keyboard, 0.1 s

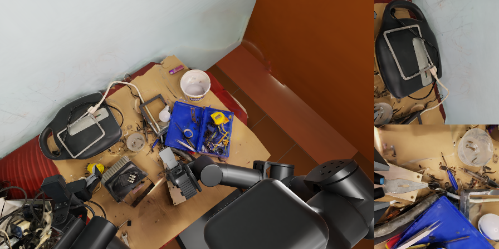R -58 936 104, -23 90 36, 84 0 55, 42. L -373 752 74, -26 56 79, 95 2 30, 107. Camera 1033, 0 95 30, 100 0 0

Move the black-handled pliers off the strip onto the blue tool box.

R> r1 x42
